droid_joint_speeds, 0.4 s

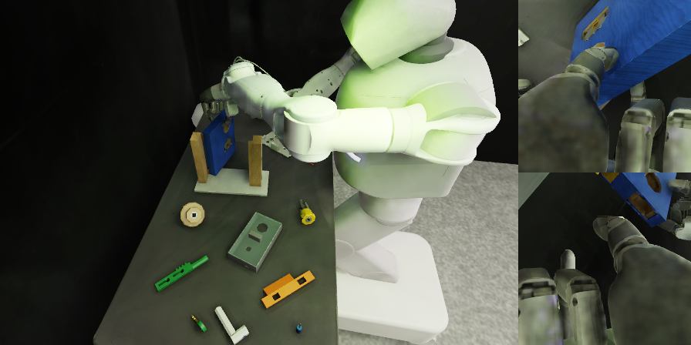R joints 6 -62 52 98 -57 -42 12, 457 -303 110, 71 61 -35, -63 78 7, 37, tips -52 -67 200, -50 -112 199, -29 -73 101, -9 -76 96, 11 -84 87. L joints 98 -4 -10 63 -91 34 -23, 549 -110 203, 14 13 -98, 93 -37 8, 26, tips -44 79 195, -45 115 195, -23 80 98, -2 81 92, 15 86 84. Camera 364 727 826, 4 -70 -72, -100 -5 0

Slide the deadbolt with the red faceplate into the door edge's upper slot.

[-0.19, -0.10, 0.13, 0.14, -0.03, -0.14, -0.19, 0.57, 0.000, 0.000, 0.000, 0.000, 0.000, 0.000, 0.000, 0.000, 0.000, 0.000, 0.000, 0.000, 0.000, 0.000, 0.000, 0.00, 0.00, 0.00, 0.00, 0.00, 0.00, 0.00, 1.00, 0.000, 0.000, 0.000, 0.000, 0.000, 0.000, 0.000, 0.000, 0.000, 0.000, 0.000, 0.000, 0.000, 0.000, 0.000]
